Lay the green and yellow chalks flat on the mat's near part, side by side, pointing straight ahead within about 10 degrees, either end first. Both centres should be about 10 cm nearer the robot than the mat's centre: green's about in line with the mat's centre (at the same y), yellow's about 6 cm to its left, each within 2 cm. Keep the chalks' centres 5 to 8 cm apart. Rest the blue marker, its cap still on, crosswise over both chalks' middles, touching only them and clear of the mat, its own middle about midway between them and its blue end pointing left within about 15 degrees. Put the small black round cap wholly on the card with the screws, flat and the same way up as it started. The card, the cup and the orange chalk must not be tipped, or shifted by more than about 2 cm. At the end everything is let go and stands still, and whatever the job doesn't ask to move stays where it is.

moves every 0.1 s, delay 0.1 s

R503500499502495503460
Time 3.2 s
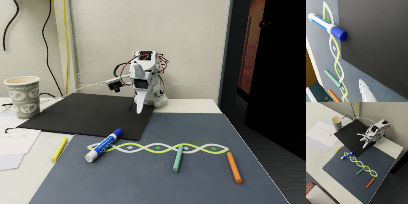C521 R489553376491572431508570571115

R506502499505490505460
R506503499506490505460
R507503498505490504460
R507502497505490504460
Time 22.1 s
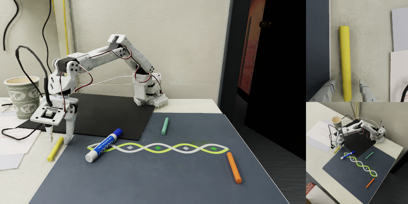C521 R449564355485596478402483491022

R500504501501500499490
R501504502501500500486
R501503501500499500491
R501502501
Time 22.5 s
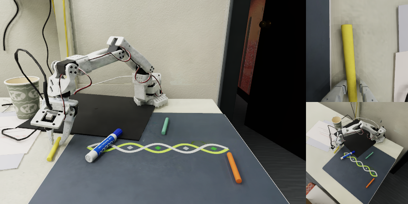C521 R449565355486597479402484491010

R500501501
R501496502
R502491504
R502483504
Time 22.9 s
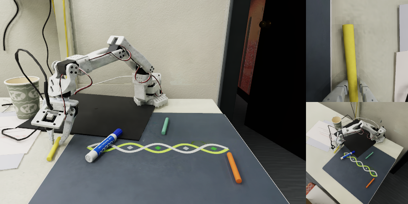C521 R449564356486597479402484490009

R502478504
R501485502
R499494500
R500499501
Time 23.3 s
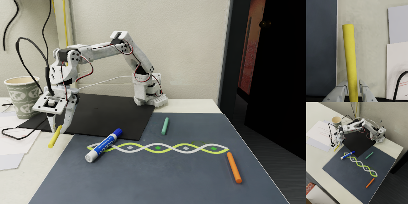C521 R450558357486597479402484490009

hold
hold
hold
hold
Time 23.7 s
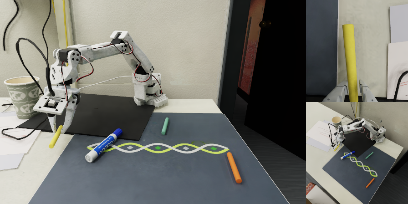C521 R450558357486597479402484490009

R509495497499502499500
R519491494498504498500
R524492493498505497500
R527495493498503497500
R526498495498503497500
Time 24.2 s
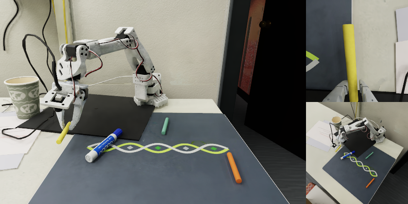C521 R458556356489597479401488497009

R526499495498503497500
R527500496498503497500
R528500497498502497500
R531500498499502497500
